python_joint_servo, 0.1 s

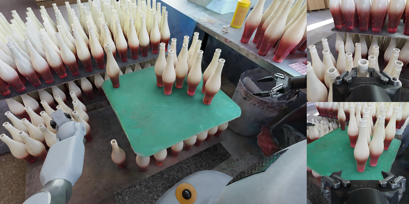R joints -144 49 112 123 58 -30 -47, 304 -444 207, 75 32 -58, 39 -92 0, 102. L joints 1 -56 52 -51 -89 3 -26, 840 352 9, 89 16 -44, 18 -98 0, 28. Camera 107 237 705, 56 -38 -74, -56 -83 0
right.servo_j([-2.510, 0.847, 1.961, 2.140, 1.006, -0.522, -0.814])
right.gripper.move(0.102)
left.servo_j([0.025, -0.969, 0.916, -0.889, -1.558, 0.045, -0.449])
left.gripper.move(0.028)

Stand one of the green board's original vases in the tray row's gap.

left.servo_j([0.049, -0.998, 0.917, -0.833, -1.552, 0.022, -0.424])
left.gripper.move(0.000)
